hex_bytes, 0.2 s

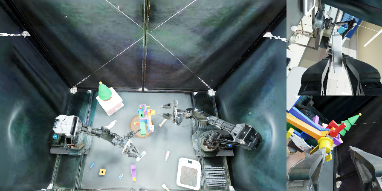R 129 988 370, -99 13 10, -3 -74 68, 41. L 1 1062 97, 86 7 -51, 22 -94 24, 15. Camera 1256, 2 90 44, 100 -2 0

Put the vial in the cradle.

7C27C680B80980680656F800800800800800800FFF
